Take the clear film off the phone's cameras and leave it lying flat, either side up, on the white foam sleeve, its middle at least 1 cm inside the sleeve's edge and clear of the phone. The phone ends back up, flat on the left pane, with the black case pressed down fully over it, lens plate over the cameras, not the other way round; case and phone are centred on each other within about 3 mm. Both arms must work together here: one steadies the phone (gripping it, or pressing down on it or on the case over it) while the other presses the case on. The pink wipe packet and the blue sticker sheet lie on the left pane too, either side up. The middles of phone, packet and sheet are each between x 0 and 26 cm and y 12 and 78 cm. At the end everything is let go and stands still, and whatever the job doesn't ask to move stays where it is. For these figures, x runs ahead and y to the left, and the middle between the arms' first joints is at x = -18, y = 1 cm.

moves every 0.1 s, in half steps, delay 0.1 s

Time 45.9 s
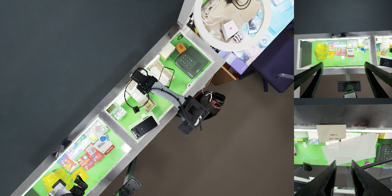C588 R499819278486599507567504574038 L412755154466587534571500571098

R506546524504510496490
R509546522503510494490
R512550516502508493490
R515554513502508490490
R518554511502508490490
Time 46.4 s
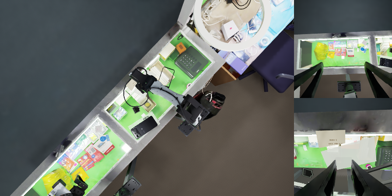C588 R497821280484598509568504573038 L412755154466587534571500571098

R519550509502508490490
R519544509500506492490
R518540511500506492490
R518540511500506492490
R519540509500506492490
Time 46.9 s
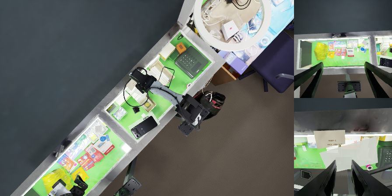C588 R497822280484598509569504573038 L412755154466587534571500571098

R519540509500506492490
R518534508500506492490
R511520506503504494490
R503506506503502497514
R500500503503502500514
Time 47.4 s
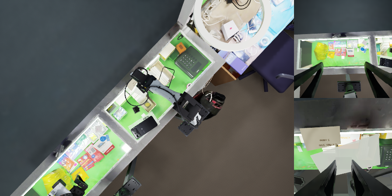C588 R499828281488599510570502571039 L412755154466587534571500571098

R500498500500500500510
hold
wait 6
R500486497 L514510509499508499500
R500472497 L526518519497516497500
R499452499 L546532531496526496500
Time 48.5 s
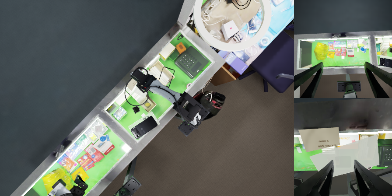C588 R499828281488599510571501571051 L412755154467588534571500570098

R499432501501502501500 L562538541494536497500
R494432503 L553526533499532501500
R507434502505512506500 L551522537500534503500
R520438501508524509500 L552524542500536503500
R523440501510526510500 L551526543500536503500
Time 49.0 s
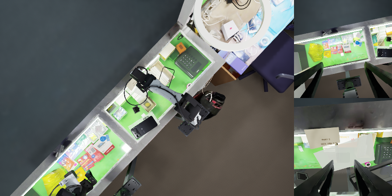C588 R499823281489599510572501569051 L423763160478591535583499556098

R531452501511532509500 L554530543499536501500
R537464501511538506500 L555530545500536503500
R535474503511536506500 L551526540501534501500
R534472507512538508540 L551528540500536503500
R534470510515540510540 L554530543500538503500
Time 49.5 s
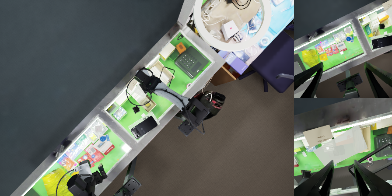C588 R505818280490598515584500555060 L434771168488593535593499536098

R525470512517538512528 L554528543500536503500
R524472514518538511508 L554532543499536501500
R523472516519540512500 L553536546499536501500
R522474515518538511500 L548538543496534501500
R525474515519538509500 L551544546494536500500
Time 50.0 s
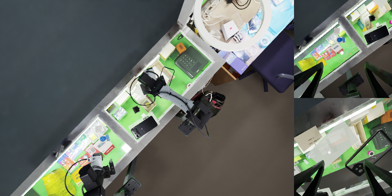C588 R512818280493597522594499535097 L446776176496594535599499514098

R526474517522540509500 L553546549493538501500
R524476514519536509500 L551542543494536500500
R525478512521538508500 L554544543493536501500
R525478512521540508500 L555546545494538503500
R525478512521536508500 L552544542494536503500
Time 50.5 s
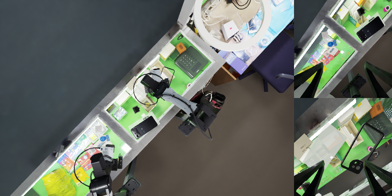C588 R517817281498596529599498514097 L456784184504595530600499492098

R528480512520538506500 L555548542493536501500
R528480512522540507500 L555548545494538503500
R524482511521536505500 L552544539494536503500
R527484508521536505500 L555544542494538503500
R525486509521534505500 L558544545494538503500
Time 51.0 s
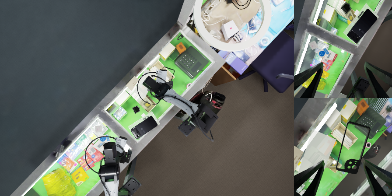C588 R523818281506593535600497491097 L467792191509597524595499470098

R522486507520530504500 L554538543497536503500
R520490506518526502500 L556534549497538503500
R517492506518526502500 L559530552500540503500
R515496505515522502500 L555528550500538503500
R510506505514516503500 L558536547498538504500
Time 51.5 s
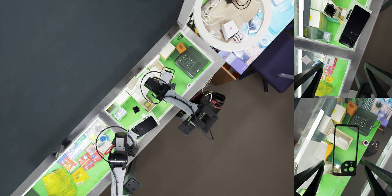C588 R528819282513591539596497474097 L478801199512598516586498450098

R504516504513510502500 L559540546496540504500
R501520504511506500500 L555536545498538504500
R497518506510504502500 L556542543497538506500
R496518504508502500500 L555546542497538506500
R496512504507500499500 L545538537498532504500
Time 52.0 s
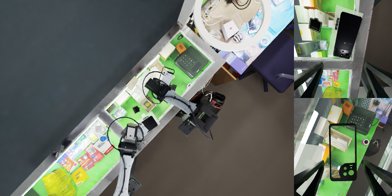C588 R530823282515590540595499467097 L489808206512599510573498432098

R496506504507500499500 L539542530497530506500
R497502503507498499500 L530540524497526506500
R499500501507498499500 L529538525498524504500
R500500500506498497500 L522532518498520504500
R499498501506498497500 L515530510498514504500
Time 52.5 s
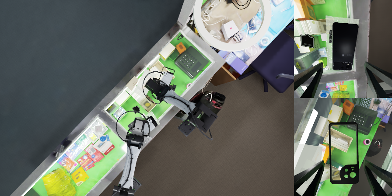C588 R529825282514590541594500467097 L496816212512599507562498422098

R499496501 L510528507500510503500
L507530507500508503500
L506532503498508504500
L504536499496508504500
L503538494494508505500
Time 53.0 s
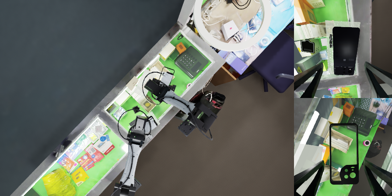C588 R529824282515589543595500468097 L498818214513599509560499420098

L502542490493506504500
L500542489493506504500
L501538486493506504500
L500532489493506504500
L502528487493506504500
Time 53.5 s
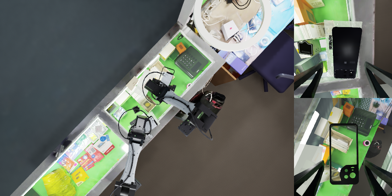C588 R529824282515589543595500468097 L498820215513599509559500420098

L502526487493506504500
L502526487493506504500
L501526486493506504500
L499522487493504504500
L499514490496502504500
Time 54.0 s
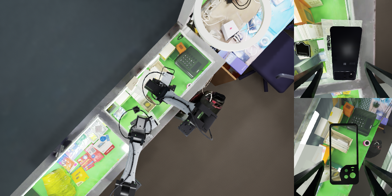C588 R529824282515589543595500468097 L498822214512599507558499419098

L499506496
hold
hold
hold
hold
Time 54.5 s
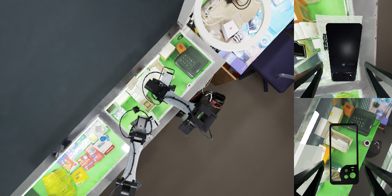C588 R529825282515589543595500468097 L498824213511599506557499418098

R500508500 L504500502499496499500
R501514499 L508502503499494499500
R501520499 L507508505499494499500
R500522500 L507512505499494499500
R499516501 L505508506500494497500
R499516501 L504510507501494499500
R500518500 L504514504
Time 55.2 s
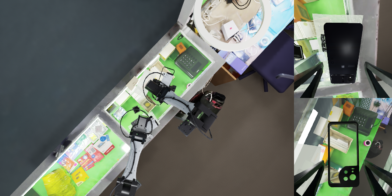C588 R530826282514589544595501468097 L499826213511599505558498418098

R500518500 L503514503
R501518499 L503514503499498499500
R501514499 L503512503500502500500
R501512499 L503508503
R503512497 L503506503
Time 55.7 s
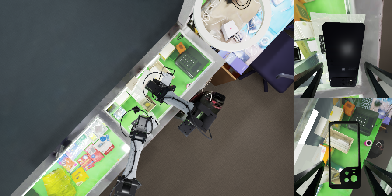C588 R529827283513589545595502468097 L499827213511599505558498418098

R503512497 L501504501
R503510497 L501504501
R501506499 L501504501
L501504501
hold
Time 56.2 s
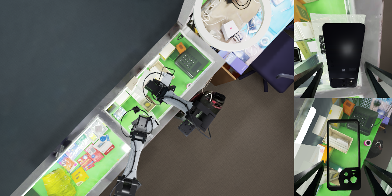C588 R530828282515589544595500468097 L499828213511599505557498418098

hold
hold
hold
hold
R500500500500500500465 L500500500501500499460
R500500500500500500465 L500500500501500499460
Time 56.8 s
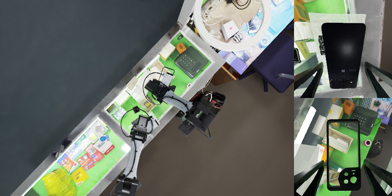C588 R530828282515589544595500468089 L499828213511599505557498418088

R500500500500500500482 L500500500500500500477
R500500500500500500484 L500500500500500500484
R500500500500500500484 L500500500500500500484
R500500500500500500484 L500498500500500500484
R500482500 L500482500
R500464500 L500464500
R499442501 L500442500
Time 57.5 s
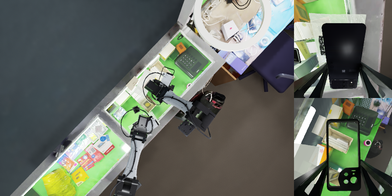C588 R530828282515589543595500468079 L499828214511599506557498418072

R497422503 L500420503
R494428503 L501424504
R499446501 L500438500
R504468496 L497452494
R503474497 L497456494
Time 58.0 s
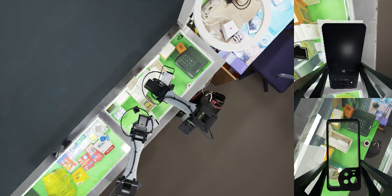C588 R529822283515589543595500468079 L499824214510599505557498418072

R500474500 L499456499
R499474501 L500454500
R497476503 L500456503506498497490
R494482503 L500460506507498496490
R497490503 L501472504506500497490
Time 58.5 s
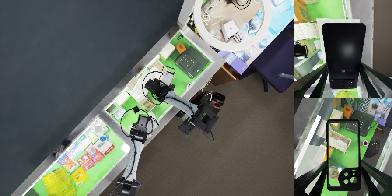C588 R530819282515589543595500468079 L499821213510599504557498418072

L500488503
hold
L500506500
L501506501
L501506501
L501506501
L501506501
L503506500
L503506500
L503506500
L501506501
L494506497500490500490
L490506493500482500490
L481506485500468500490
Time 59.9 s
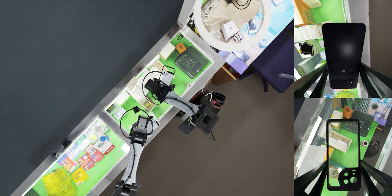C588 R530819282515589544595500468079 L499818214511599506557499418072

L473506476500454500490
L463496477503444500490
L457484486508438500490
L455482490510434502490
L454488488511434503490
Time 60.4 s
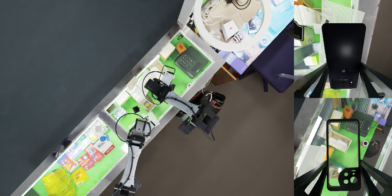C588 R530819282515589544595500468079 L495820208510599504576495435072

L452492484508434503490
L451494485508432506490
L450494487508432506490
L450494487508432506490
L448494485508432506490
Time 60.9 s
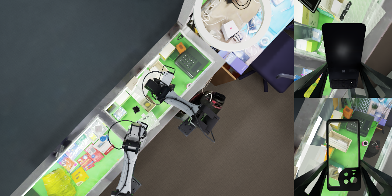C588 R530819282515589544595500468079 L488819203508599507594495466072

L448494485508432506490
L448494485510432507490
L448494482510432507490
L448494482508432509490
L447496481508432509490
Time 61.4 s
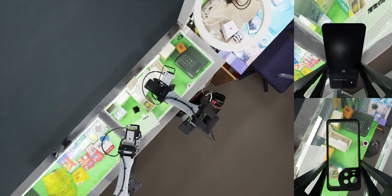C588 R530819282515589544595500468079 L482819198504600508600496502072

L445496482507432507490
L444498478507432507490
L444498478507432507490
L446498477507432510490
L446498477507432510490
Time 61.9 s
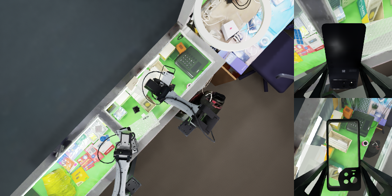C588 R530819282515589544595500468079 L474819193501600508592496538072

L446498477505434512490
L444500472504432510490
L445500470504432510490
L445502467504432510490
L445500467502434511490
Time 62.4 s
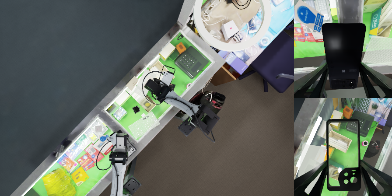C588 R530819282515589544595500468079 L467819189497600508572497569072

L445502470502434511490
L445502467501434510490
L445506461500434511490
L445504458497434511490
L445506455497434511490
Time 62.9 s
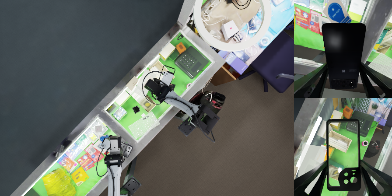C588 R530819282515589544595500468079 L460819186494600507542496591072

L447506454497434511490
L447510448494434511490
L450510449494434511490
L450512449494436511490
L452514449493438510490
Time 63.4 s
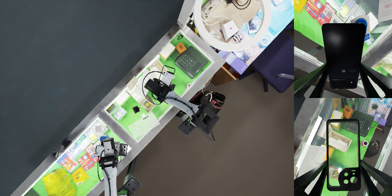C588 R530819282515589544595500468079 L452820181492600505506496600072

R493488490500496500490 L456516453493446510490
R485474481500490500490 L461518455494450511490
R468472459500476500490 L469530461493462510490
R458476438499464499490 L474540466494472511490
R471488442497468494490 L477536478495480513490
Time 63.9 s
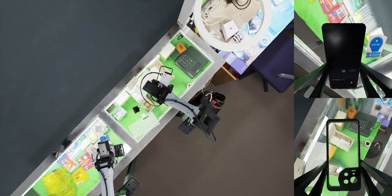C588 R525815280509588546597503474079 L448823176493600500479498598072

R474498437496466493490 L479534484495486513490
R473504432495464491490 L479534486494490511490
R477506437495466491490 L481534482494492511490
R476508433496464490490 L481530479493492510490
R474510431496460490490 L482524478493492510490
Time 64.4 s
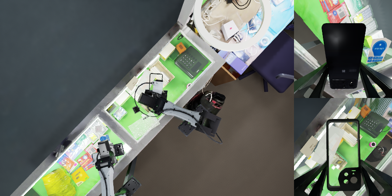C588 R515813269498588548600504496079 L447826176492600502475496597072

R478510436497464491490 L482520481493492510490
R476510435497462491490 L484520480491492511490
R470510432499460493490 L485520478490494510490
R472510441497464494490 L487516480491494508490
R467510438497462494490 L489510488494496505490
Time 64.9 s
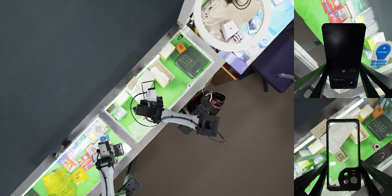C588 R508813256489588546598502521079 L446828175490599500473498596072

R460510436499460496490 L492504494
R460510442499464496490 L496500498
R453510437497462497490 L497500497499500501526
R447512437499460496490 L497500497499500501526
R454514442499464496490 L499502499499500501519
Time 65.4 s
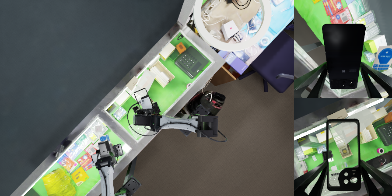C588 R501812245479588542591501542079 L445829174487599498472498596087

R450514437499460496490
R447514434499458496490 L504502499
R453514440499462496490 L506500500
R447516434499460496490 L506484500
R446516430500456497490 L506466500
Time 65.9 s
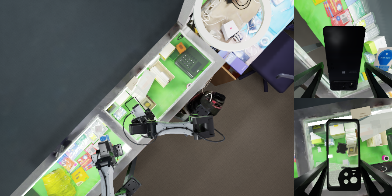C588 R492812234470588536578501562079 L444829174486599498471498596097

R451516439500462497490 L506460500
R449516433499458499490 L504440502
R446514430497456497490 L506426500
R451514436497460497490 L506426497
R447516429499458499490 L496422490502502493460
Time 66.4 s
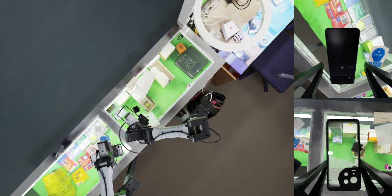C588 R483812223463588528561501579079 L444824175486599498471498596097

R446516424500456497490 L485420481502502487460
R452518433500460497490 L482428481501502486460
R449516430499458499490 L470444476505506476460
R449518427497456497490 L460460472507510466460
R452518430497458497490 L461470473508510465470
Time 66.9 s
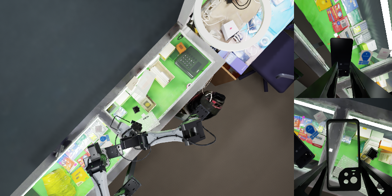C588 R474812212458588519542500591079 L436814173491600499467498594021

R449518424499456499490 L460476480511514462486
R449518422499454499490 L461488484513518458500
R453518429499458499490 L468492489511518459500
R451520423497454497490 L465490486513516461500
R449522419499452496490 L468486489516518461500
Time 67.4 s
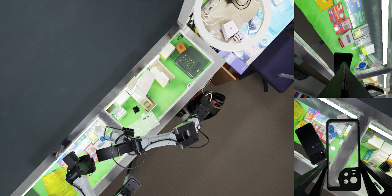C588 R465812200454588509519500598079 L421813167508600503464500593000

R456522426499458496490 L479486495514516465500
R462526424499456496490 L497486497511514474500
R467528427499456493490 L523484504509514481500
R474528437499462493490 L529480508508512485500
R480530440500464492490 L525482509508508488500
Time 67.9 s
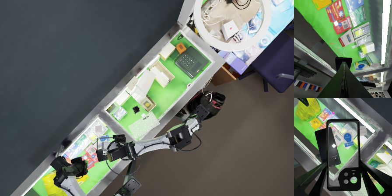C588 R454811189451587498497501600079 L414814164520598507468500595000

R489532447502466490490 L522482509506506489500
R488534449502470490490 L519482509506506489500
R496536460499476490490 L515484508506506492500
R500536465499478490490 L513490505503504494500
R500534467499480490490 L510496502
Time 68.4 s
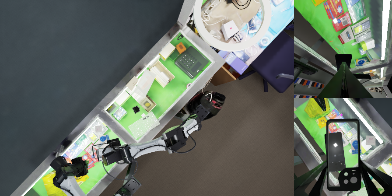C588 R450811182452587492482500598079 L416812165524597509470499595000

R496532466499482490490 L504498502
R497532465500482492490
R504542472499486490490
R509550475499488490490
R511552479499490490490
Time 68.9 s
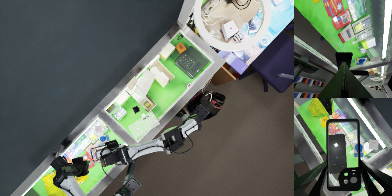C588 R448811180453587489477499597079 L417811165526596509471499596000

R509548481497492491490
R509546481497492491490
R509546481499492493490
R509546483499492493490
R509546483499492493490
R508542485499494493490
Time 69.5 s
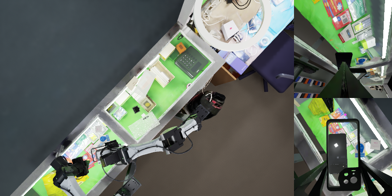C588 R448813179454588488475500597079 L417811165526596509471499596000

R506528489499496496490
R502510493
R497496497
R497492500
R499492501
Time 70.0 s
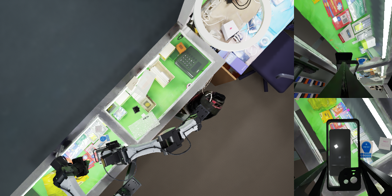C588 R449818177457589487473501596079 L417811165526596509471499596000

R499494501
R500494503
R500494503
R500494503
R500494503
R501496501
R501494501
R502504496497504500490
R503514492494508500490
R506522489494506500490
R505526485494506503490
R501520483493504504490
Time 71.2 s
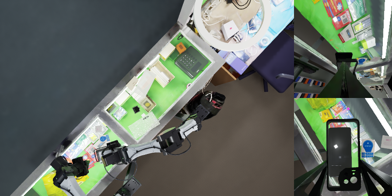C588 R450821177458590487473502596079 L417811165526596509471499596000

R498516483494504505490
R493510487495502507490
R493508490498498507490
R495506491
R493502493
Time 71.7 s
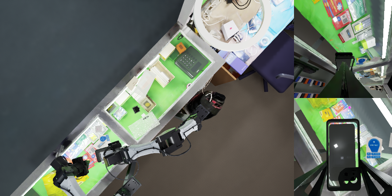C588 R451824175456589486473502596079 L417811165526596509471499596000

R496500493
R497500494
R497502494 L517500506
R499502496 L535500511
R499502496 L550502513
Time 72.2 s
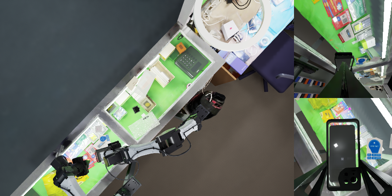C588 R450824175455588485473502596079 L417811166525596509471499596000

L561502509
L555506506
L551514508503494500500
R503506500 L537528504503494500500
R503510500500500497490 L525534504503494500500
